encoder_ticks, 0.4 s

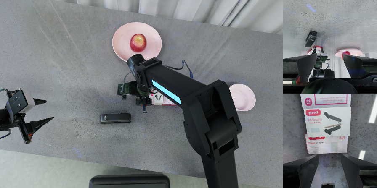R joints 28 138 95 -46 1 -61, 383 -43 14, 0 1 -100, -100 1 0, 40. L joints 32 97 49 -43 51 93, 285 279 150, 39 -66 -64, 86 52 -1, 60. Camera 150 7 715, 33 -6 -94, 0 -100 6
2366,3622,3134,1521,2060,1356,40,2415,3154,2603,1558,2630,3104,60

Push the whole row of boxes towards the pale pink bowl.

2297,3576,3051,1563,2065,1287,40,2415,3154,2603,1558,2630,3104,60
